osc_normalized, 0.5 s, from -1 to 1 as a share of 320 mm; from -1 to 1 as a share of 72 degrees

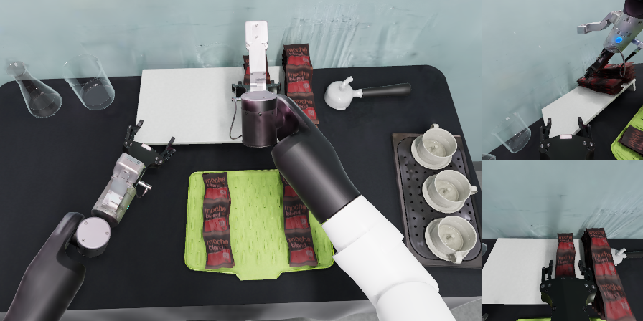R 681 -2 144, 76 2 -65, 3 -100 1, 65. L 571 219 111, 94 -32 -12, -34 -87 -36, 69. Camera 149 1 862, 43 3 -90, 3 -100 -2

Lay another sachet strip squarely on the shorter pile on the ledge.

[-0.414, -0.058, -0.032, 0.007, -0.001, 0.005, -1.00, 0.000, 0.000, 0.000, 0.000, 0.000, 0.000, -1.00]
